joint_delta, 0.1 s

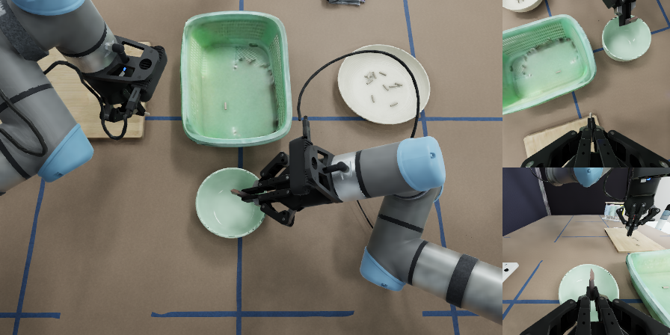R joints 29 -58 68 0 117 5, 401 -25 79, 1 82 -57, 100 -1 0, 11. L joints -46 -129 -84 -101 -124 49, 560 183 111, -1 -12 -99, -95 31 -3, 4. Camera 189 -18 796, 35 -1 -94, -1 -100 1

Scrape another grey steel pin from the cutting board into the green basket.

R500500500500500500489 L567573440277491229497
